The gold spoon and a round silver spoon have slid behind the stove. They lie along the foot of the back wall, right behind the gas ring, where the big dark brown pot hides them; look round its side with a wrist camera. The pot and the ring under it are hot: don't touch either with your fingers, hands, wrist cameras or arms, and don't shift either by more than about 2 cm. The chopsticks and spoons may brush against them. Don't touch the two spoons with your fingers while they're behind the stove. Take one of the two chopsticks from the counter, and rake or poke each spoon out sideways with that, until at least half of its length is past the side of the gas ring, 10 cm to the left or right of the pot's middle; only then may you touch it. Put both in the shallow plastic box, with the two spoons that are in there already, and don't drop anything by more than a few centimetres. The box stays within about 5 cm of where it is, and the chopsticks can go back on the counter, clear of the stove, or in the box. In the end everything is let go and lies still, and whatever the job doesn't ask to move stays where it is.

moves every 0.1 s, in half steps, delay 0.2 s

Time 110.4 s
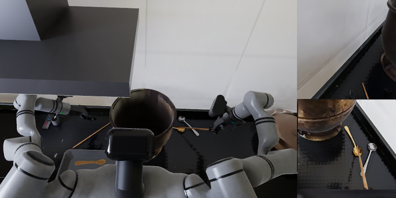C544 R584700405478592532550482585005e602641329 L434702431559570541557500418066e404649349

R514504452496510500495
R513500440498514500495
R510504450498510500495
R507506457498508500495
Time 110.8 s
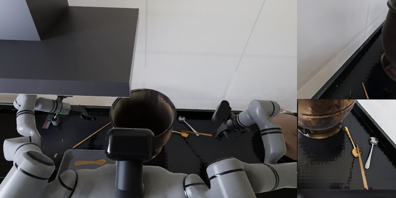C544 R586700394481593532557484580005e604643320 L434702431559570541557500418066e404649349

R505502457498510502495
R507504455496510500495
R504502467498506500495
R503478494
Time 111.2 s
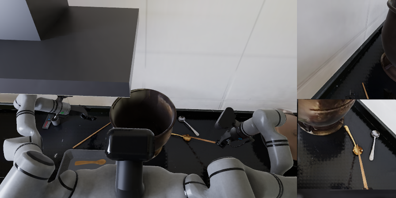C544 R587700386482593532562485577005e605644313 L434702431559570541557500418066e404649349

R508454513
R506464517
R503488506
hold
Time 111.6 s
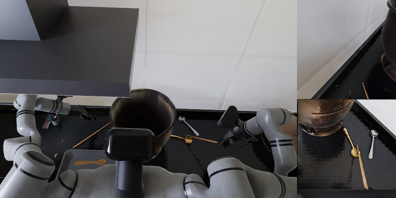C544 R588695386482593533563485576005e607642311 L434702431559570541557500418066e404649349

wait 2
R500524484505500511495
R500548466513502525495
R500544464507506521495
R498542466507504521495
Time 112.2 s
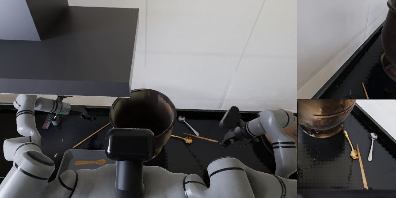C544 R589699383475590537563486576005e605645307 L434702431559570541557500418066e404649349

R496548466515500526495
R500544466507506521495
R496542470507506521495
R496546468515502526495
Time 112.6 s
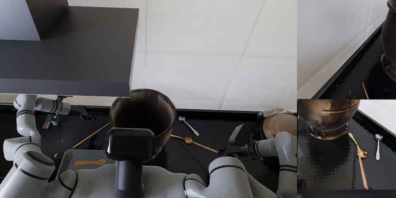C544 R588708375463583542566492574005e599652294 L434702431559570541557500418066e404649349

R498542466509504523495
R497540472509504521495
R497542472511502523495
R498542468507504521495
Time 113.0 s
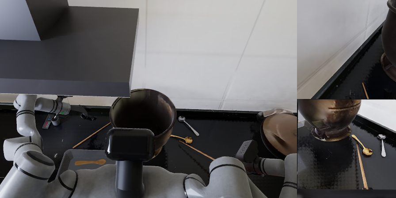C544 R588715370452573548567494574006e595656290 L434702431559570541557500418066e404649349

R498532482506504513495
R497528492503502510495
R498526496503500508495
R498520498
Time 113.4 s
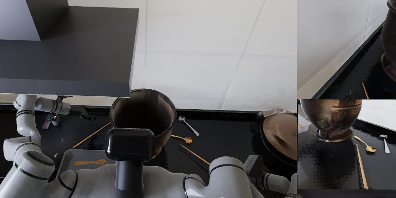C544 R588724365445564553569499573006e593658291 L434702431559570541557500418066e404649349

R498514498502500504495
R498514498
R498514496
R498514498500500502495
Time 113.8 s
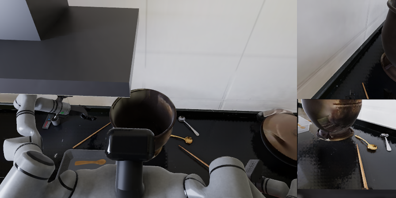C544 R588727364443562554568500573006e593658293 L434702431559570541557500418066e404649349

R498514498500500504495
R500508500
R500502500500500500523
R500500500500500500523
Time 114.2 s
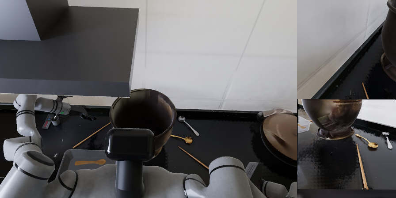C544 R588730364442561554569501573006e594659295 L434702431559570541557500418066e404649349

R500502500500500500517
hold
hold
hold
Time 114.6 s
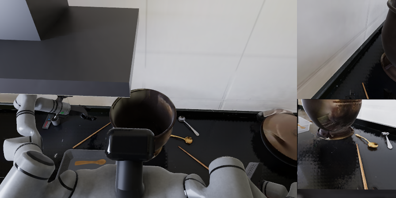C544 R588730364442561554569501573027e594658295 L434702431559570541557500418066e404649349

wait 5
R500480498
R500462500
R483470522500494496500
R467486546495488491500
R462492553495486491500
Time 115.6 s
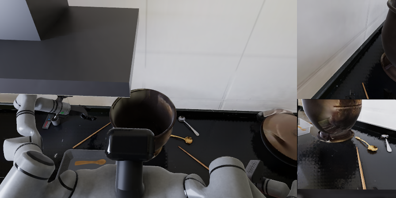C544 R587725365442562553568500574027e594658294 L434702431559570541557500418066e404649349

R462492555497486488500
R460496555495486489500
R462494555497486490500
R464494555495486489500
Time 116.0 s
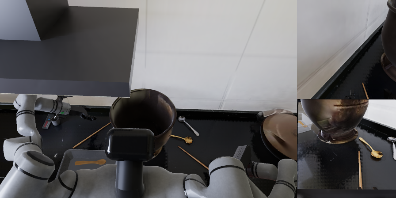C544 R579724376442569544560499580027e594659300 L434702431559570541557500418066e404649349

R463496559495486489500
R464494557497486488500
R464496555495486489500
R463498559495486489500
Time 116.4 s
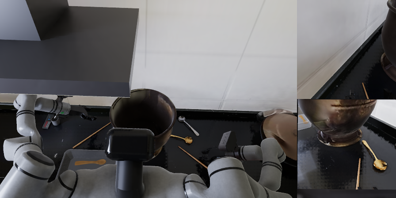C544 R572723386443574537553499585027e594659310 L434702431559570541557500418066e404649349

R464496557497486490500
R464498557497486490500
R464498557495488489500
R464496555495488491500
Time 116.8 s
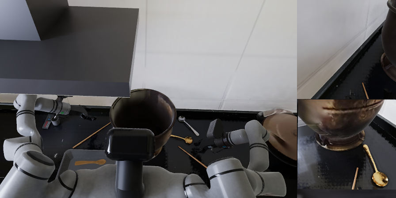C544 R564724398446580527543499590027e593656325 L434702431559570541557500418066e404649349

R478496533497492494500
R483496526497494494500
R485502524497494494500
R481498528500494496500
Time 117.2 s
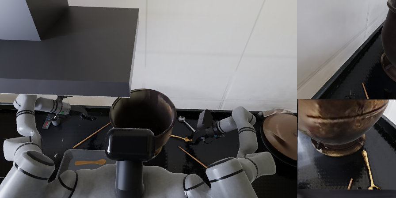C544 R559724405450584521537500593027e589652337 L434702431559570541557500418066e404649349

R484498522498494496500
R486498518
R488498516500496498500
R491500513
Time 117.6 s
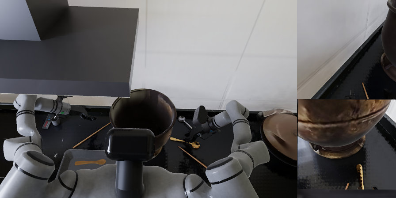C544 R556724410451585518534500594027e586649344 L434702431559570541557500418066e404649349

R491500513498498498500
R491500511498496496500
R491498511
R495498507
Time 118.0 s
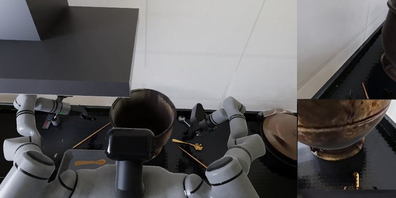C544 R554724413452586516532500595027e584646348 L434702431559570541557500418066e404649349

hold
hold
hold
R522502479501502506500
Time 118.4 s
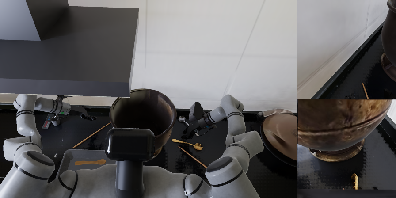C544 R554724413453587516531500595027e584646348 L434702431559570541557500418066e404649349

R543502459503502510500
R540504465501504506500
R535502470501504506500
R533496470503502508500
R538502463501504506500
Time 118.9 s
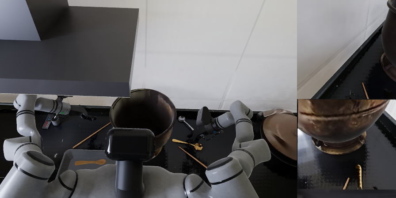C544 R560724408448583518532499595027e588648343 L434702431559570541557500418066e404649349

R512512484
R494520499
R486520504
R488516503
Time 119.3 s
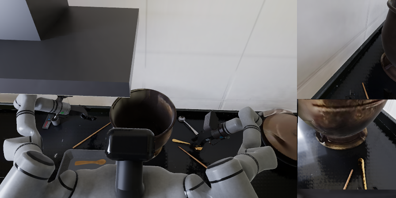C544 R564726403446582519534500594027e590649339 L434702431559570541557500418066e404649349

R490514503
R490512503
R490512503
R492514503
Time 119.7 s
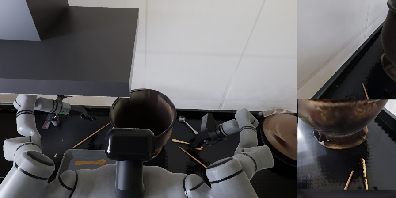C544 R562729404446582519534500594027e589650340 L434702431559570541557500418066e404649349

R494510501
R496504500500500502486
R498502500500500502486
R498500502500500500478
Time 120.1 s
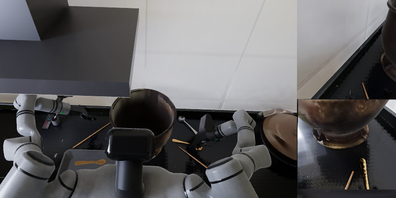C544 R561731404446582519533500594022e588650341 L434702431559570541557500418066e404649349

R498498502500500500485
R500500500500500500492
R500500500500500500492
R500500500500500500492
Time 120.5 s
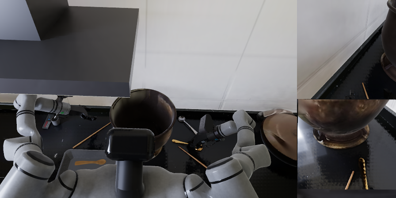C544 R561731404446582519533500594008e588650341 L434702431559570541557500418066e404649349

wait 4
R497468488
R493436477498498502492
R481454456496494502492
R467484445494494503492
R456498437495494505492
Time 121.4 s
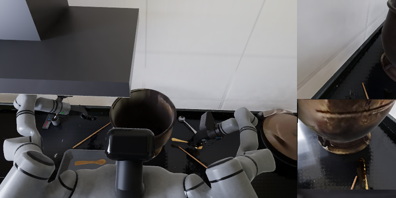C544 R559723400445582517532501595008e590652335 L434702431559570541557500418066e404649349

R473500461
R473498461496496502492
R462494452496496502492
R452496439494494503492
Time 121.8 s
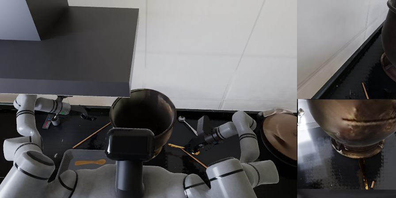C544 R552722391443581513529505596008e591656328 L434702431559570541557500418066e404649349

R473500463
R472496465
R460492454498498502492
R449494442498496504492
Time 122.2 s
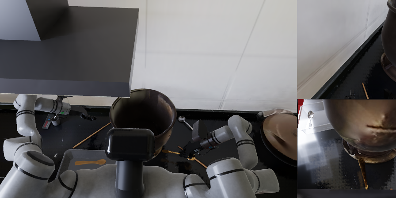C544 R545721383442581510527507596008e590660322 L434702431559570541557500418066e404649349

R472496465
R470496467
R457492461498498500492
R445490448
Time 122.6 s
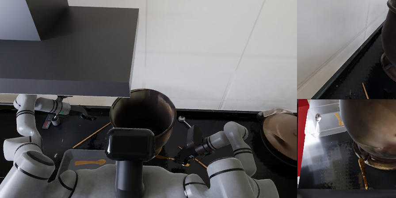C544 R537719374441580509525508596008e588663316 L434702431559570541557500418066e404649349

R468494470
R466494472
R454492465
R440488455
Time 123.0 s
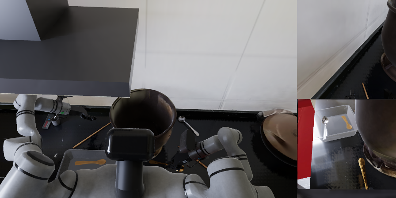C544 R529718367441580507524509597008e586666311 L434702431559570541557500418066e404649349

R467494474
R465494478
R450492472
R435486463500498502492
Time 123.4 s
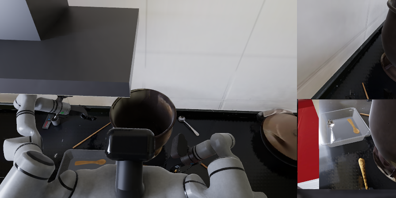C544 R520716360441580508524509597008e581669307 L434702431559570541557500418066e404649349

R463492478
R460494485
R445494480
R428488474502498500492e479508513
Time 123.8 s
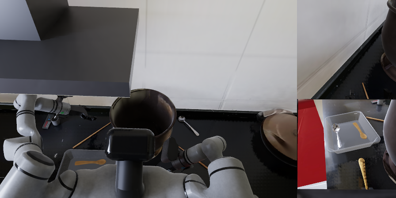C544 R510715355441580507524509597008e577671307 L434702431559570541557500418066e404649349

R430490484e483506526
R431490492
R429492494502500498492
R425492499e468504552
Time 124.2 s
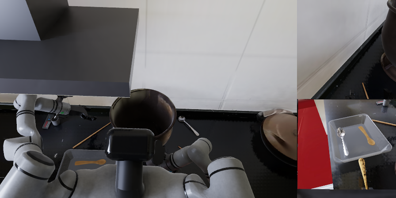C544 R496713351441581507524509597008e572673310 L434702431559570541557500418066e404649349

R424492505e473498562
R429494511504500498492
R456496505
R453496508e481492545
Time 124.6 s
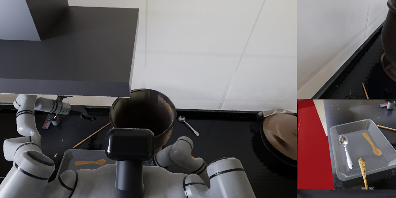C544 R481713351443582508525508597008e565673319 L434702431559570541557500418066e404649349

R441502515502502498492e473486558
R430498520
R455496511
R455498511502502500492
